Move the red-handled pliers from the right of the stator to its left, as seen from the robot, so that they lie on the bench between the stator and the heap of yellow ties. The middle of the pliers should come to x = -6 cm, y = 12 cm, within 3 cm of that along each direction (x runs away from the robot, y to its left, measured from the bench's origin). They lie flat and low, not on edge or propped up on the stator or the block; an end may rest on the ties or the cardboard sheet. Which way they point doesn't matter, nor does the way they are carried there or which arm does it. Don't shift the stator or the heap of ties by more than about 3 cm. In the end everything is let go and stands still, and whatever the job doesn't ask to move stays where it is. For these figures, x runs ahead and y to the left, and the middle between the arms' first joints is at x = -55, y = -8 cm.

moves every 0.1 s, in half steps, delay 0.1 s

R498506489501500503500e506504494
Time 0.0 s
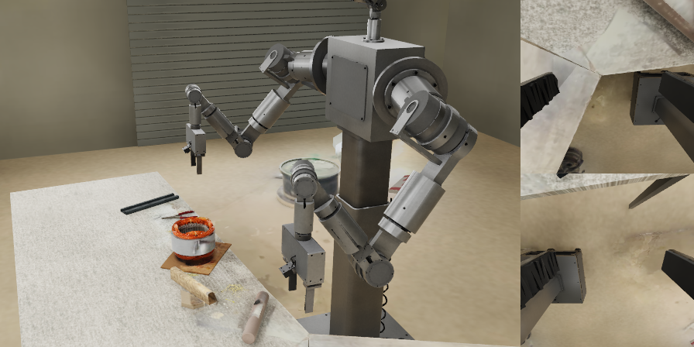C521 R437710812498600500468499595096e486693837 L525708562499600501468499595096e574694575

R489522458502500513500e520512477
R483536416502502524500e542522459
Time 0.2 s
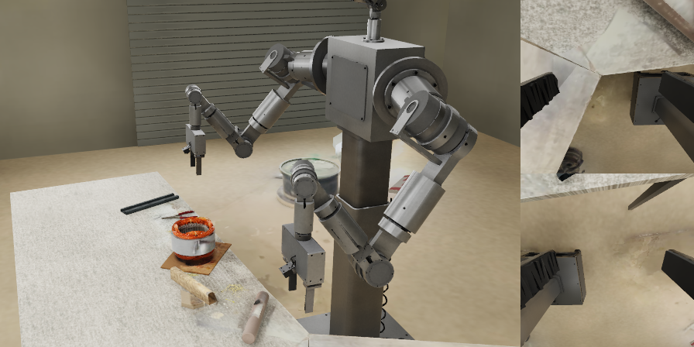C521 R436711810495600501468498595096e487694835 L525708562499600501468499595096e574694575

R486540376500500532500e555526445
R492532345493496538500e570526438
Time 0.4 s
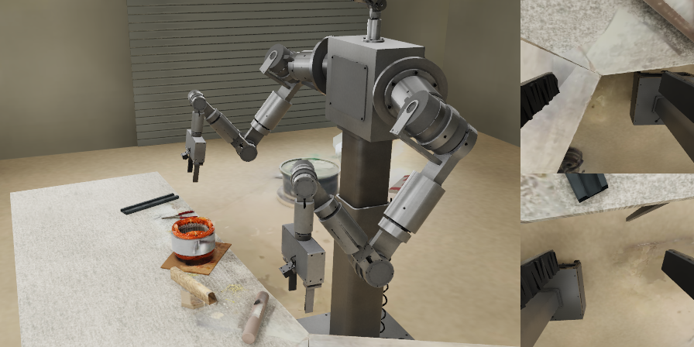C521 R433715799484599501470494595096e492696830 L525708562499600501468499595096e574694575

R505516326488494540500e577524436
R522496319480492540500e578518440
